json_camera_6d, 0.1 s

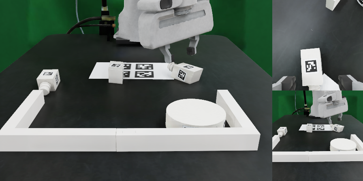R 105 -86 702, 13 92 36, -80 31 -52, 57. Camera 261, 0 -92 -39
{"arm": {"position": [0.105, -0.086, 0.702], "rotation": [0.590, 0.217, -0.778, -0.797, 0.314, -0.517], "gripper": 0.057}}

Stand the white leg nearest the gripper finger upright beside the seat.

{"arm": {"position": [0.105, -0.088, 0.708], "rotation": [0.613, 0.218, -0.759, -0.784, 0.289, -0.550], "gripper": 0.060}}
